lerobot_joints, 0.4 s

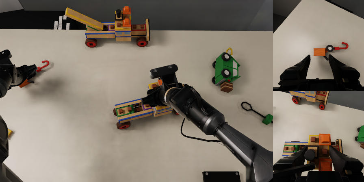R joints 37 93 -65 -13 39 31, 340 -85 159, 49 14 -86, 25 -97 -2, 63. L joints 22 113 -75 16 31 -29, 441 450 71, 39 26 -88, 54 -84 -1, 58. Camera 9 5 865, 43 -1 -90, 0 -100 1
{"right_j1.pos": 37.3, "right_j2.pos": 93.1, "right_j3.pos": -65.4, "right_j4.pos": -13.0, "right_j5.pos": 39.4, "right_j6.pos": 30.7, "right_grip.pos": 63, "left_j1.pos": 21.9, "left_j2.pos": 113.3, "left_j3.pos": -75.1, "left_j4.pos": 16.4, "left_j5.pos": 31.4, "left_j6.pos": -29.4, "left_grip.pos": 58}

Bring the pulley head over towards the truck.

{"right_j1.pos": 37.3, "right_j2.pos": 93.2, "right_j3.pos": -64.5, "right_j4.pos": -13.1, "right_j5.pos": 38.3, "right_j6.pos": 30.3, "right_grip.pos": 51, "left_j1.pos": 21.9, "left_j2.pos": 113.3, "left_j3.pos": -75.1, "left_j4.pos": 16.4, "left_j5.pos": 31.4, "left_j6.pos": -29.4, "left_grip.pos": 59}
